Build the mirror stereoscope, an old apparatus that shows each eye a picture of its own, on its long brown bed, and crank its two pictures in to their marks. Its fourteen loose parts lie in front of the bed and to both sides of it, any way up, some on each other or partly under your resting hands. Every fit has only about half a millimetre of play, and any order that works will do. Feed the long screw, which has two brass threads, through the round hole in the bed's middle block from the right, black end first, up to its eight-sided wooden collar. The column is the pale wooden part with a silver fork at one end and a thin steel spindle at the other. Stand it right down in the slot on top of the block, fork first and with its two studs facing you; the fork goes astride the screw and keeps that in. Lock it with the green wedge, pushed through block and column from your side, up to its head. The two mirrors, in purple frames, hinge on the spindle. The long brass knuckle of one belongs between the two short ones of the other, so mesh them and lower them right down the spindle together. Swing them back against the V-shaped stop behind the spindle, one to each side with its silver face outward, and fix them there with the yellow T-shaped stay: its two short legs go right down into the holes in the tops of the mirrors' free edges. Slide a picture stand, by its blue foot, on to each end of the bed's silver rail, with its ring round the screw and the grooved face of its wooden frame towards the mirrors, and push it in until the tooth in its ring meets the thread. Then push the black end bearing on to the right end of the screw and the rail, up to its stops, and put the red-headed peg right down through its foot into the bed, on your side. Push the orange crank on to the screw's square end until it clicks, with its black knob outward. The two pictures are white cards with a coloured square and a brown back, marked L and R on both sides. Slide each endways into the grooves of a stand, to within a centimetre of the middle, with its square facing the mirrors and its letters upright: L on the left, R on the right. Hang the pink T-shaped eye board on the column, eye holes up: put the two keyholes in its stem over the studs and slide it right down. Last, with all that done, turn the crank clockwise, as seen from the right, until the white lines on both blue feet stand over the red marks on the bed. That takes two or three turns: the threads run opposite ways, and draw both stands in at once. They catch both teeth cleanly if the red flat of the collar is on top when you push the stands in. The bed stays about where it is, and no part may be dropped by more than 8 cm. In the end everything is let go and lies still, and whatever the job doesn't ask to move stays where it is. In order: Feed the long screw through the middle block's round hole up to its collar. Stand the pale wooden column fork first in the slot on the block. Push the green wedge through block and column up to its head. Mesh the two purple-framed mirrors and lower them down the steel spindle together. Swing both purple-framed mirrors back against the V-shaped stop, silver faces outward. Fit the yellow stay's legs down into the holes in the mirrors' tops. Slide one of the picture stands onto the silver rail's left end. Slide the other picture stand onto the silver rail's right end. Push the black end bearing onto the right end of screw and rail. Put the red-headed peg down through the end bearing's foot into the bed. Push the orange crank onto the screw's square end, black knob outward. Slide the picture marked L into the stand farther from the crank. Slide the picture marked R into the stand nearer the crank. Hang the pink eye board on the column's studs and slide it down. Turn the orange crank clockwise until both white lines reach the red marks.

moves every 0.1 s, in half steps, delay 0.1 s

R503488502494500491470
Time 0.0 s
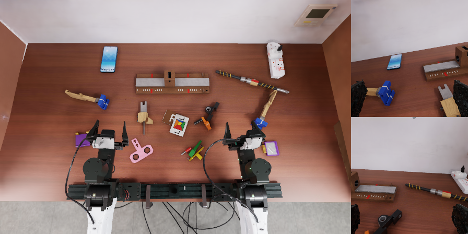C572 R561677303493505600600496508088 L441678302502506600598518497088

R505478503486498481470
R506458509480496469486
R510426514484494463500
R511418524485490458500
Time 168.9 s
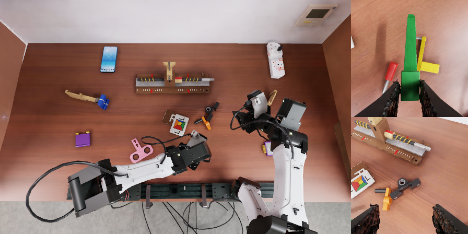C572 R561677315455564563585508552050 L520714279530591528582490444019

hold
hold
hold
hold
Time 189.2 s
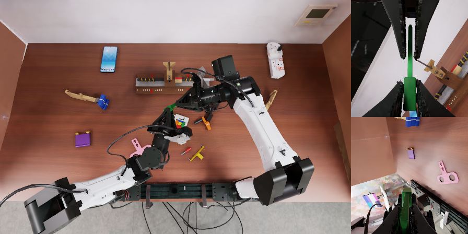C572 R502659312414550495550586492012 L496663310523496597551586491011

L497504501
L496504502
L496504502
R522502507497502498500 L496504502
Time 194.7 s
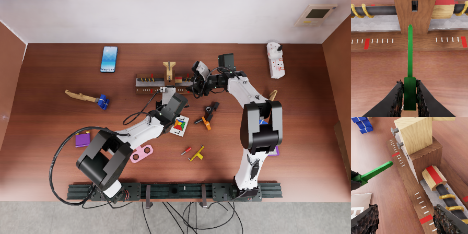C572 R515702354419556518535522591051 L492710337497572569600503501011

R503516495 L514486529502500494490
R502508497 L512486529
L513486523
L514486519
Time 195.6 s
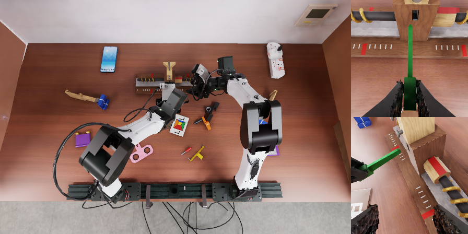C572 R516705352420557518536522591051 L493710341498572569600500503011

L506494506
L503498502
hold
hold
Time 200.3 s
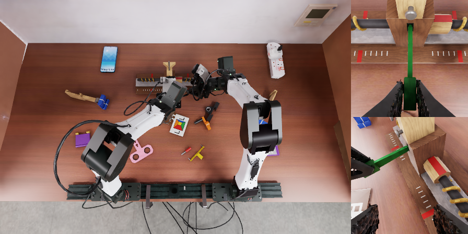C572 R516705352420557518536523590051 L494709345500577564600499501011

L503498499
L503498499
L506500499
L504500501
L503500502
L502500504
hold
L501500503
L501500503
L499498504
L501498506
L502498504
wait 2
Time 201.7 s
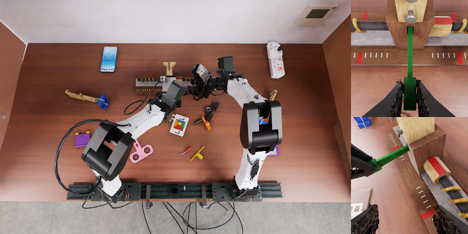C572 R516705352420557518536523590051 L494709345500576564600499501011

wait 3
L501500503
L501498506
L500498507
L499496509
L499496509
L500496507
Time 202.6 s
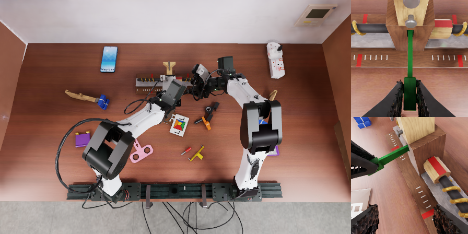C572 R516705352420557518536523590051 L494708347500576565600498501011

L501498510
L500500514
L500498514
L499498512
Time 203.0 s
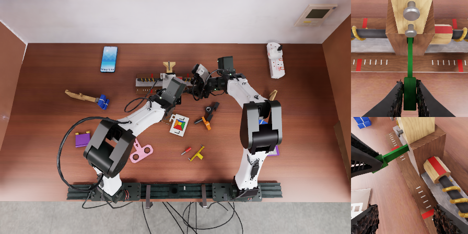C572 R516705352420557518536523590051 L494708349500576565600498501011

L498498513
L498498513
L500498514
L500498514
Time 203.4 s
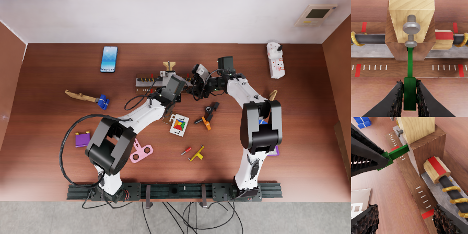C572 R516705352420557518536523590051 L494708351501576565600498501011

L500498514
L500498514
L500498514
L500496514
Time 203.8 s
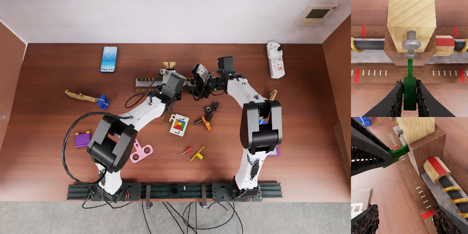C572 R516705352420557518536523590051 L494708354500576565600498501011

L500496514
L500496514
L500496514
L499496516
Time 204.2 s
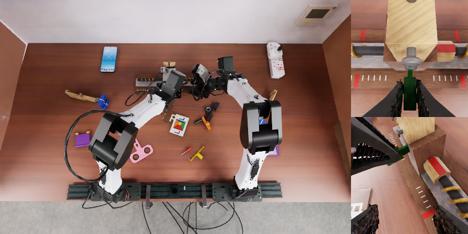C572 R516705352420557518536523590051 L494709356500577564600499501011

L499496519
L500498522
L500496522504500498490
L500500500500500500490
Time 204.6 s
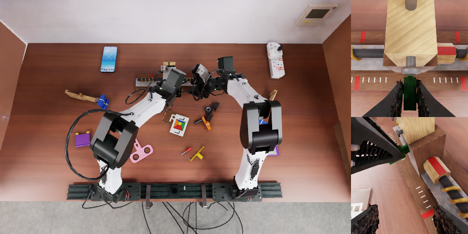C572 R516705352420557518536523590051 L493708357500577563600499501011

L500500500
hold
hold
hold
hold
L500500500
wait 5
L499498502503502499490
L496496502506502499490
L495492504501504498490
L494490506498504499490
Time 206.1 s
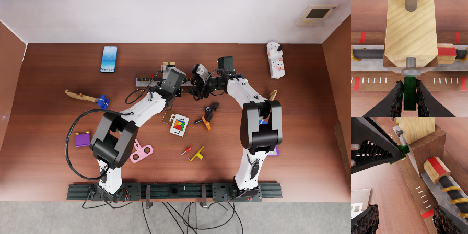C572 R516705352420557518536523590051 L493708357500577564600499501011

L498486511499500497490
L503482514499494497490
L503484514501492498490
L504486515508492496490
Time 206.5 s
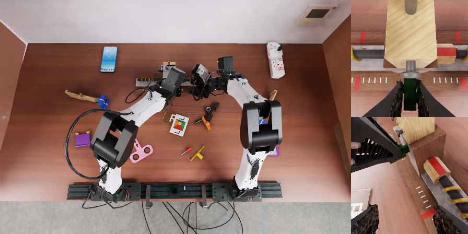C572 R516705352420557518536523590051 L493708357500578562600499501011

L505490511512492496490
L498492511514496497490
L492494512516500498490
L500500500500500500490
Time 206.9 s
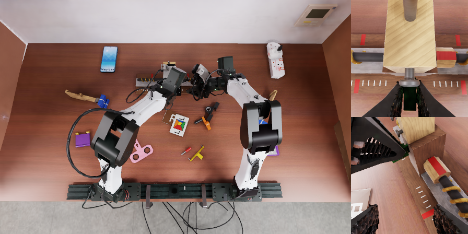C572 R516705352420557518536523590051 L494708358500577564600499502011

L500500500500500500490
L501498503
hold
hold
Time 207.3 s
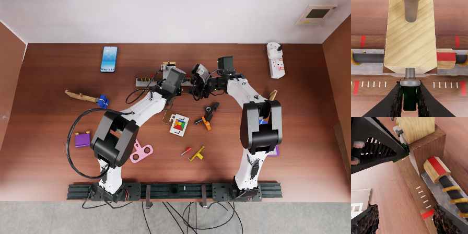C572 R516705352420557518536523590051 L494708358500576565600499502011

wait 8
L499498502500502500490
L495494504498504499490
L499492504496502499490
L501488506494498498490
L502486511499494497490
L506488513507490497490
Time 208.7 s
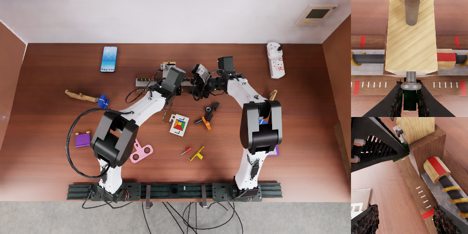C572 R516705352420557518536523590051 L493708359500577564600499501011

L501490513511494498490
L496492514516498498490
L492490512510502499490
L500500500500500500490
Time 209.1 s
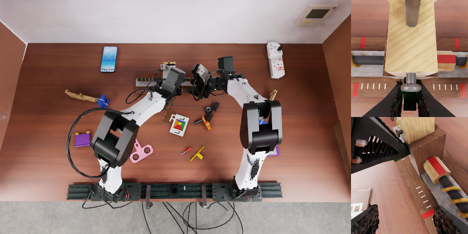C572 R516705352420557518536523590051 L494708359500575566600498502011

hold
hold
hold
L499498502
L500500500
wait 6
L500500500500500500527
L500500500500500500527
L498502496499500502520
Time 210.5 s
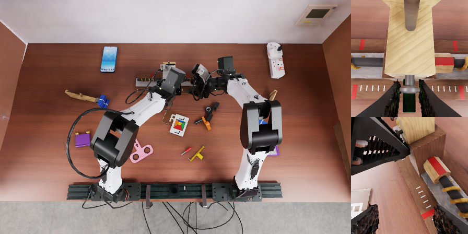C572 R516705352420557518536523590051 L494707360501574567600497502027

L496506495
L496506495
L496506495
L496504495
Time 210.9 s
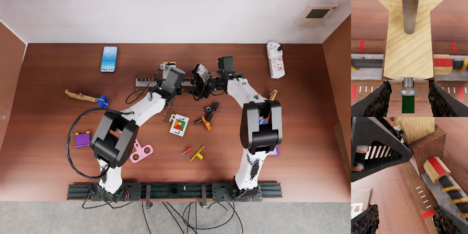C572 R516705352420557518536523590051 L494707360501574568600497502037

L500490478
L502476461
L502458451
L504434447
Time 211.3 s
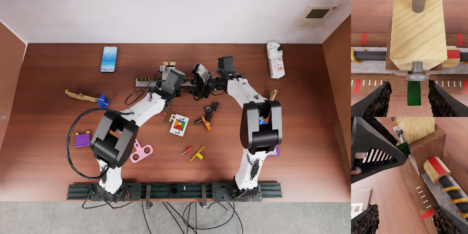C572 R516705352420557518536523590051 L492709357499577564600500502037

L509418458509498494500
L508422462507498493500
L505446474506498494500
L506466484505498496500
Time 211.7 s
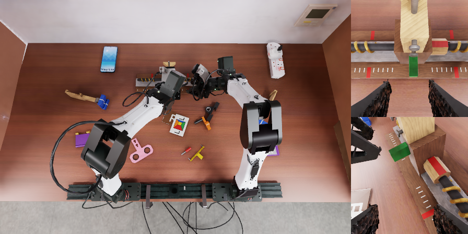C572 R516705352420557518536523590051 L493700351500576565600500501037

L505478489503498495500
L505482489503498495500
L507480490505498496500
L507480490505498496500
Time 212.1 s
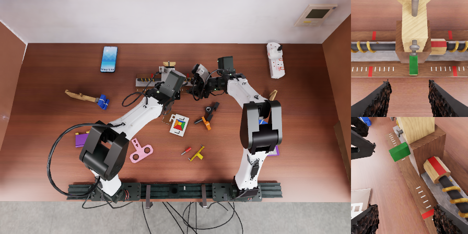C572 R516705352420557518536523590051 L493699350500576565600500501037

L506482492505498496500
L503486495
L501494498
hold
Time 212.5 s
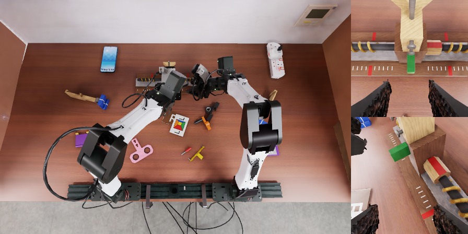C572 R516705352420557518536523590051 L493697349500575566600498501037

hold
hold
hold
hold
R518476495501506498500 L473500501496500499540
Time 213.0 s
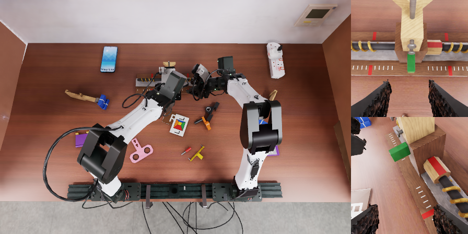C572 R516705352420557518536523590051 L493697349500575566600498502037

R533450491501512498500 L447500503493502500540
R539438488503514499500 L440498503493504500529
R549430485505518496500 L423498499491504499511
R556440477503520495500 L420500490489506498505
